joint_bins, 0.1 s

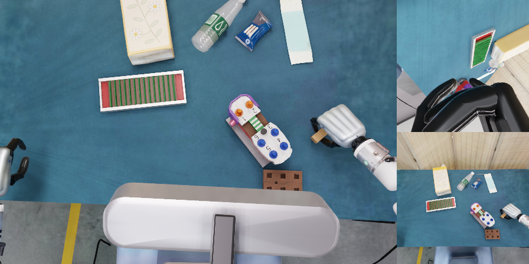R joints 35 -75 2 -58 -112 48 27, 412 -325 58, -25 41 -88, 85 53 1, 21, tips -22 103 110, -42 122 137, -43 79 92, -54 79 74, -68 84 61. L joints -11 -69 8 -91 79 95 7, 320 420 187, 42 -61 -67, 88 9 47, 17, tips 29 97 114, 53 115 133, 49 78 87, 63 78 74, 72 83 55. Camera 209 1 1117, 19 1 -98, 3 -100 0

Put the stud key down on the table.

124 127 134 121 137 121 119 0 128 128 128 128 128 128 128 128 128 128 128 128 128 128 128 128 128 128 128 128 128 128 46 128 128 128 128 128 128 128 128 128 128 128 128 128 128 128
